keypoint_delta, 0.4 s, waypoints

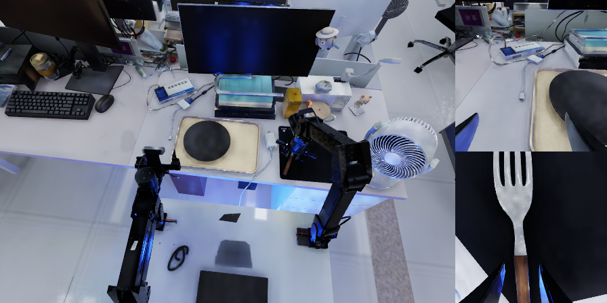R 293 937 469, 1 100 -1, 90 -2 -44, 36. L -238 845 443, 6 24 97, 100 -2 -6, 88. Camera 959, 2 88 47, 100 -2 0

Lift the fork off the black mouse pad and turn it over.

R501507500505499493489500501
